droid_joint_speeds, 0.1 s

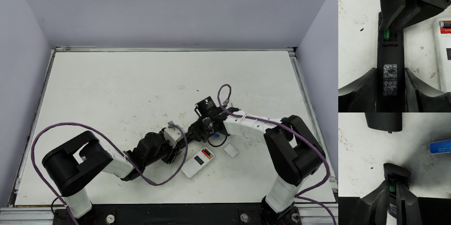R joints 33 101 56 -20 1 85, 306 -64 20, 37 23 -90, -71 -56 -43, 8. L joints -51 100 28 46 0 -1, 256 -2 19, 57 -69 -45, -77 -64 0, 40. Camera -153 26 947, 51 0 -86, -1 -100 0

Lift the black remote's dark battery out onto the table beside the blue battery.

[0.00, -0.23, 0.21, -0.32, -0.09, 0.02, 1.00, 0.00, 0.01, 0.00, -0.02, 0.04, 0.02, 0.78]
